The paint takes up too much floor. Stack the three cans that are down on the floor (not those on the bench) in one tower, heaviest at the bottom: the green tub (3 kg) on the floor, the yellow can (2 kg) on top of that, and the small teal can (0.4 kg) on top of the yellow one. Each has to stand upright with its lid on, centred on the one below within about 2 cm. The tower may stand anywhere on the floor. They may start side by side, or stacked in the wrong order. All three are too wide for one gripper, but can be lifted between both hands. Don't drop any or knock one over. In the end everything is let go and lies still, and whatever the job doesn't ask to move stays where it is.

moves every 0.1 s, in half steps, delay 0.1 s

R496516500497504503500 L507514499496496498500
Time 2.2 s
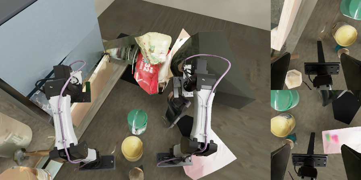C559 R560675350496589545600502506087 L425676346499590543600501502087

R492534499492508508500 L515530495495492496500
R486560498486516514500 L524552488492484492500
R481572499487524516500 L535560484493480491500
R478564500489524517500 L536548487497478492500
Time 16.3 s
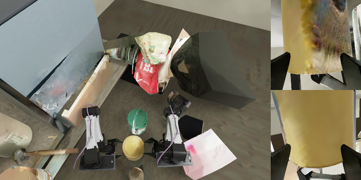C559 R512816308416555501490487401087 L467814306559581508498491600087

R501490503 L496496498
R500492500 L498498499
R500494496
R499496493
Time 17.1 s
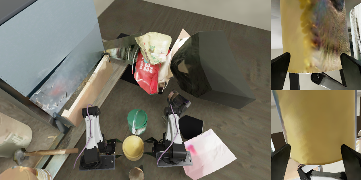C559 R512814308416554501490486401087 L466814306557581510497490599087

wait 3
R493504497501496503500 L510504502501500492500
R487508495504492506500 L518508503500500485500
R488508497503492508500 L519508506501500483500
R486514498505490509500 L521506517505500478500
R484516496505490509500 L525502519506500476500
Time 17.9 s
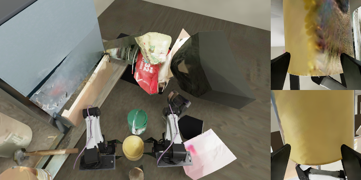C559 R511814308415552500493487401087 L467815305559580509496492600087

R483518489504488510500 L527502513504500474500
R486510488502492512500 L527492507502502475500
R488504488502496512500 L529482503503504473500
R490502492501498509495 L526480500501504477495
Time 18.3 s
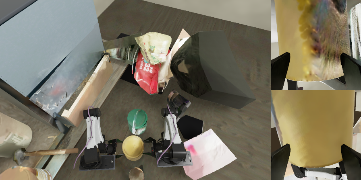C559 R509814308412548497498489401087 L469817307564576511493491599087

R492504492501498509495 L524480499501504477495
R492504492501498507495 L524480499501506477495
R492504492501498507507 L524480499501506477507
R492504492501498507500 L524480499501504477500
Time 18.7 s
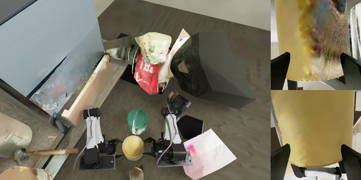C559 R509814308412548497498489401087 L469817307564576511493491599087

R492504492501498507500 L524480499501504477500
R492504492501498507500 L524480499501504477500
R492504492501498507500 L525480497501504477500
R492504492501498507500 L524480499501504477500
R492504492501498507500 L524480499501504477500
R492504492501498507500 L524480499501504477500
R492504492501498507500 L524480499501504477500
R492504492501498507500 L524480499501504477500
R492504492501498507500 L525480497501504477500
R492504492501498507500 L524480499501504477500
R492504492501498507500 L524480499501504477500
R492504492501498507500 L525480497501504477500
R492504492501498507500 L524480499501504477500
R491500490500496511500 L529474499501506472500
R491496485499496513500 L535468499502506468500
R489486480499496519500 L543454496502506460500
R486476477496494524500 L552440494501506451500
R484464476496494531500 L558428492502508444500
R482452475495496537500 L563416489501508435500
R480444474496496542500 L566408488501508431500
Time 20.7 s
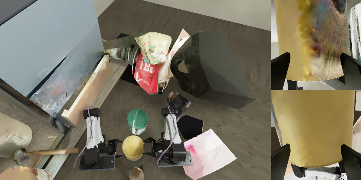C559 R509814308412548497498489401087 L469817307564576511493491599087

R480434476496496546500 L568400487500508426500
R480430476497496549500 L570394484500508422500
R479424478496498550500 L571386480497508419500
R483418484501500550500 L574378483496512412500
R487414490503504551500 L576372489494514404500
R487414490503504551500 L574372488494514406500
R500500500500500500500 L500500500500500500507
R500500500500500500507 L500500500500500500500
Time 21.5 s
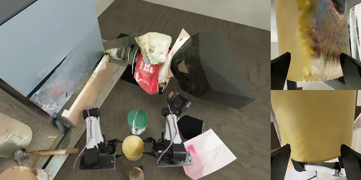C559 R509812308410543498497490401085 L469817308564576511493491599084

R492504492 L503500488501502498507
R492502492 L503500488
R492502492 L502502490501502498507
R494504493 L505500489
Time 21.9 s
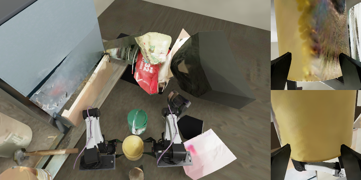C559 R509812308410543498497490401085 L468817308564576512492491599082

R494504493 L505500489
R494504493 L505500489499502497507
R494504493 L505500489
R494504493 L505500489
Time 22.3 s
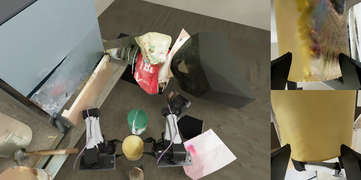C559 R509812308410544498497490401085 L468817308563576513492490599080

R494502493 L505498489497502497507
R494502493 L505498489
R494504493 L505498489
R494504493 L506498490
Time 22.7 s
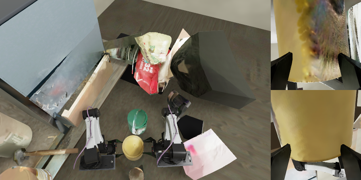C559 R509812308410544498497490401085 L468817308563576513492489599078

R494504493 L506498490495502496507
R503506493504500495514 L499496493494502504514
R512510492509502489500 L493494497493504512509
R512510492509502489500 L492494499495504513507
R509518495507500488500 L491494505497504512500
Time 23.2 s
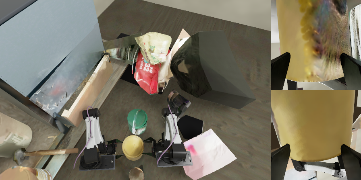C559 R509811307410544499496490401087 L468817307563577512493491599087

R506528502509500489500 L493494506499502508500
R505534504509498489500 L495494507497500507500
R503536503509498489500 L495494507497502507500
R503542503507498488500 L497494507498502506500
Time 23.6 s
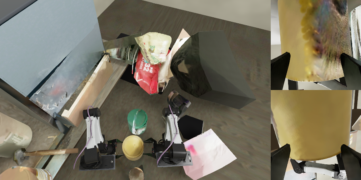C559 R510812307411546499496491401087 L468817307561579510494491599087

R503544503507500488500 L497496507
R503540499505500489500 L499496508
R502534496504500491500 L499498508
R501530498503500493500 L499498508
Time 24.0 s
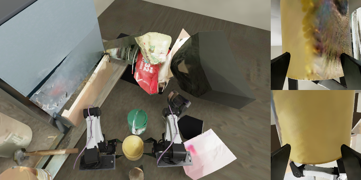C559 R510814308412548500496493400087 L468817306560580508495493600087

R503528499503500493500 L499500508
R501528498503500493500 L499500508
R502526496503500493500 L499500508
R501522498502500494500 L499500508
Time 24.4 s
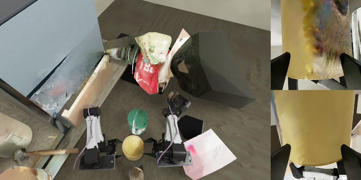C559 R510815307413549501496494400087 L468816306560580508495493600087

R502512501 L499500508
R500506504 L499500508
L499500508
L500500506
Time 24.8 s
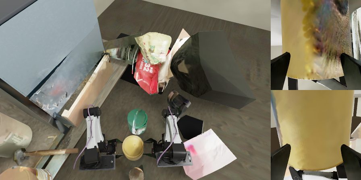C559 R511817307414551501495495400087 L468816306560580508495493600087

L500500506
L500500506
L500500506
L500500506
L500500506
L500500506
L500500504
L500500504
L500500504
L500500504
hold
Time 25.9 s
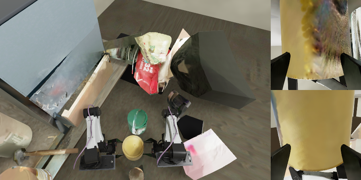C559 R510817307414551501495495400087 L467816307560580508495493600087

hold
hold
hold
hold
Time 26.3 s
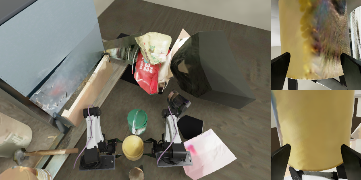C559 R510817307414551501495495400087 L467816307559580509495492600087

hold
R494496498493498506500 L508504501503500493500
R491492496487498510500 L514506502505500487500
R487488495484498513500 L518508503507500483500
R488486493483498515500 L518510494504500484500
R489486495484500513500 L517506490502500484500
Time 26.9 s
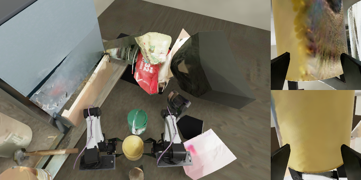C559 R509818308413549499497493400087 L468817309562577512495489599087

R491488496489498511500 L518496494500498485500
R490486492492498510500 L516488498500498485500
R490486494494498510500 L516486498497498486500
R492488494494498508500 L516486498497498486500
R491490496495498507500 L515486500496498488500
R491490496495498507495 L515486500496498488495
R491490496495498507495 L515486500496498488495
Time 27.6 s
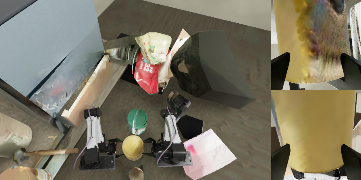C559 R509818308412548499497492400087 L469817308563577512496488599087

R491488496495498507495 L515486500496498488495
R491488496495498507508 L515486500496498488508
R491488496495498507500 L515486500496498488500
R491488496495498507500 L515486500497498486500
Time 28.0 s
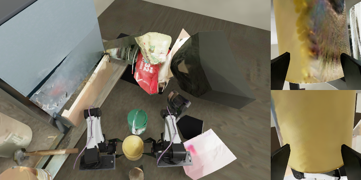C559 R509818308412548499497491400087 L469817308563577512496488599087

R491488496495498507500 L515486500497498486500
R493488497495498507500 L515486500496498488500
R491488496495498507500 L515486500496498488500
R491488496497498507500 L515486500497498486500
R491488496495498507500 L515486500497498486500
R493488497495498507500 L515486500496498488500
R491490496495498507500 L515486500496498488500
R491488496495498507500 L515486500497498486500
R493488497497498507500 L515486500497498486500
R493488497497498507500 L515486500497498486500
R491488496495498507500 L515486500496498488500
R491490496495498507500 L515486500496498488500
R491484496498496510500 L519482497500500485500
R491480496500496511500 L524478495501502483500
R487470495501494518500 L532462490500504474500
R483458493501494524500 L543448485500504463500
R482448492503492529500 L548436483500506454500
R480440492502492536500 L556424480498506447500
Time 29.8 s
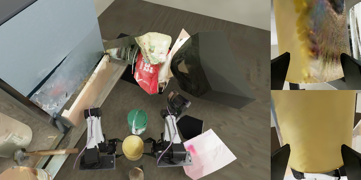C559 R509818308412548499497491400087 L469817308563577512496488599087

R478434491503492538500 L559418479500506444500
R478426491504492543500 L561412478499506439500
R479424493504492543500 L561408478498508436500
R481422494505494545500 L562406481497510434500
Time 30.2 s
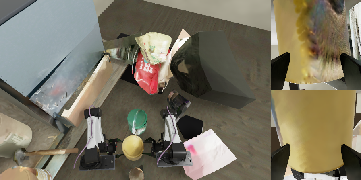C559 R509818308412548499497491400087 L469817308562577512496488599087

R482420497505496545500 L564404486498512432500
R484420498505498545500 L566402488497514429500
R486420498505500545500 L565402495498514428500
R488418497505502545500 L566402497499516426500
R488418497503502545500 L566402497499516424500
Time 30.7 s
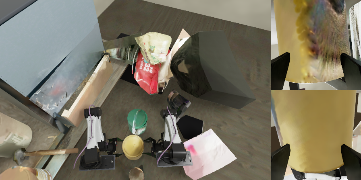C559 R509817309412548500496492400087 L469817310563577510498489599087

R489418495503502545500 L565400499499516424500
R490418494503502545500 L565400499499514424500
R500500500500500500500 L500500500500500500500
R500500500500500500500 L500500500500500500500
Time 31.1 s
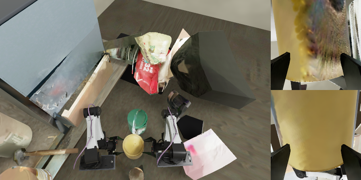C559 R510817310411546503493493400087 L470817312567574508501488599086

R489500495 L499498487
R489498495 L501498487
R491498496 L501498487
R493498497 L504498486
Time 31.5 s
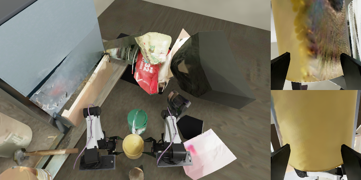C559 R509817310411546504492493401086 L469817312566574509502486599086

R494498498 L505496487
R494498498 L505496487
R494498498 L505496487495500496500
R494498498 L505496487495500496500
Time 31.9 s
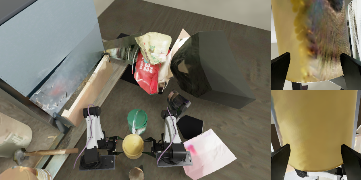C559 R509817310411545504492493401086 L469817312566575509502486599086

R494490498503494503514 L514486482494500489514
R493484497503492508500 L524478478491500479500
R489470495505492515500 L536458472490502468500
R485456494506490522500 L546440463488502456500
R483444493507488529500 L554426460486502446500
R482434490509486536500 L561410454483502437500
R484426498510488539500 L565404464482504434500
R488420504511490541500 L569398475481506431500
R495418517513496542500 L576398489480512433500
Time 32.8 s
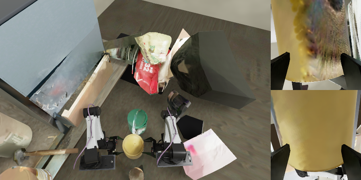C559 R509817310411545504492492401087 L469817312566574509502486599087

R501418529513500542500 L584398502480516433500
R504418536515502541500 L586398512483518432500
R503418540518502540500 L586400512485518433500
R500500500500500500500 L500500500500500500500
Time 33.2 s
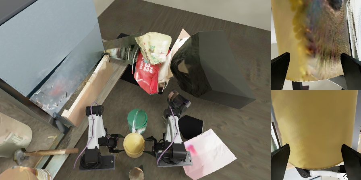C559 R511815312410542507489493401088 L471816316566575506507485599087

R500500500500500500500 L500500500500500500500
R489498489 L492500477
R491498490 L497500477
R491498490 L497500477
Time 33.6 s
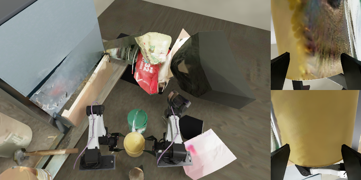C559 R511814313409541509488494401088 L472816318566575507509484598087

R494498489 L500502478
R496498490 L501502477495498496500
R496496488 L501502477495498496500
R496496488 L501502477495498496500
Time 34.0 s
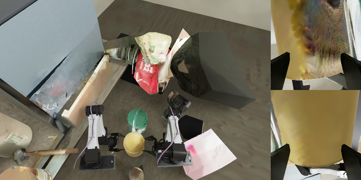C559 R511814313409541509488494401088 L471816318566575507508483598087

R496496488 L500502478494500498500
R496498490 L502500479494500500500
R496496490 L501500481494500500500
R496496488 L501500481494502500500
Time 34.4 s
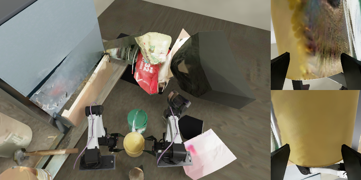C559 R511814313409541509488494401088 L471816318567574508507482598087

R496498488 L501500481494502500500
R496496488 L503500482494502500500
R498496488 L502500484494502500500
R505506487500498485500 L495496485493502506500
R514512486499500471500 L491490485492502510500
R514512486499500471500 L490490487492502510500
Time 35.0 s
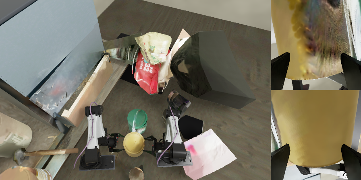C559 R511815313410543509488494401088 L471816317567574509506483598087

R516512494500504474500 L490498492489506506500
R516512504505506478500 L492506499484510502500
R514510508508506482500 L493510501485512500500
R511506509507508488500 L496514505483514495500
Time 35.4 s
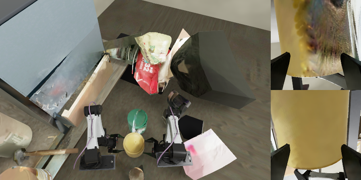C559 R512816309415552508487494401088 L470815315566575504507487599087

R510504508505512493500 L496514509480516492500
R507502503503512497500 L496512509482516492500
R508500501501512498500 L496506509484512491500
R507498505501510498500 L499502508488508493500
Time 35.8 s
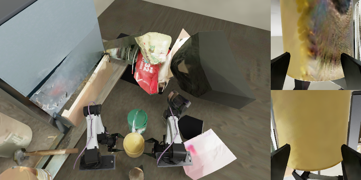C559 R512817309416554511485497401088 L470818315569572493515495599087

R507496509503508497500 L499502508492504494500
R507496509501508498500 L499502508494502498500
R506496507501506498500 L498502510
R507498505499506497500 L496502509
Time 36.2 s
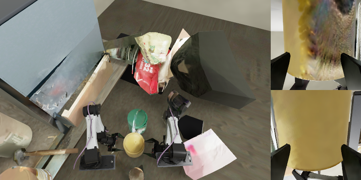C559 R512817309416553513483498401088 L470818315571570490516498599087

R507498505 L498502510
R505500504 L498502510
R503500503 L498504510
L498504510
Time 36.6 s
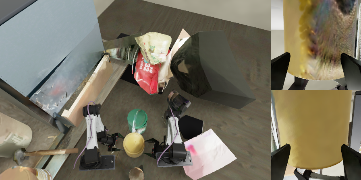C559 R513817309417554514481497402088 L470817315571569488516500599087

L498504510
L498504510
L498504510
L498504510
L497504507
L497502507
L498502506
L498502506
L498502506
L498502506
L498502506
L498502506
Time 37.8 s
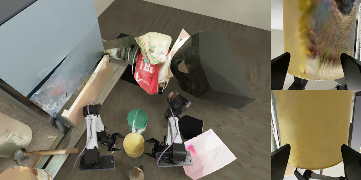C559 R513817309417554515481497402088 L470817316571569488516500599087

L498502504
hold
hold
hold
